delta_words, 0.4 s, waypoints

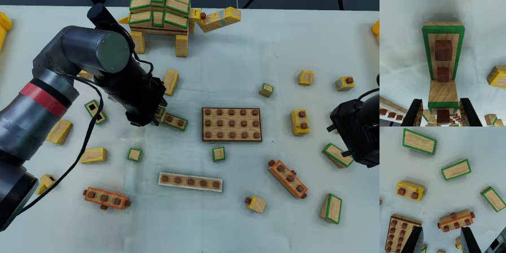R 319 473 115, 1 100 -2, 34 -2 -94, 47. L -78 574 211, 38 91 -15, 36 1 93, 47. Camera 623, 1 96 29, 100 -1 0

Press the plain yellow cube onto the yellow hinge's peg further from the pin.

R left 40 down 6 near 29 tipnear 3 ccw 34 tipright 2 open 1 L left 48 up 55 near 11 tipaway 2 tipleft 4 open 1
